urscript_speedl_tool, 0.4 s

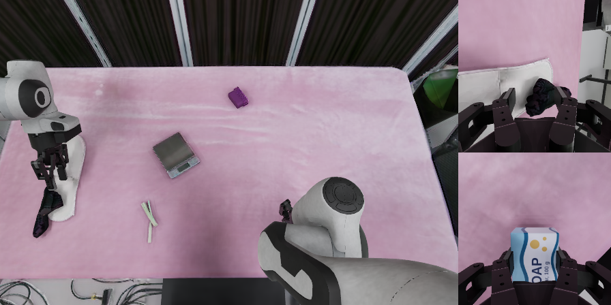R 174 799 100, -5 100 -5, 59 -1 -81, 47. L -495 805 240, 2 70 -71, 1 -71 -70, 51. Camera 861, 0 93 38, 100 0 0

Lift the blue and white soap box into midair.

speedl(in_tool([-0.130, -0.268, -0.085, 0.19, -0.66, 0.69]), a=5) # right
rq_move(143) # right
speedl(in_tool([-0.003, -0.025, -0.122, 0.00, 0.00, 0.00]), a=5) # left
rq_move(103) # left
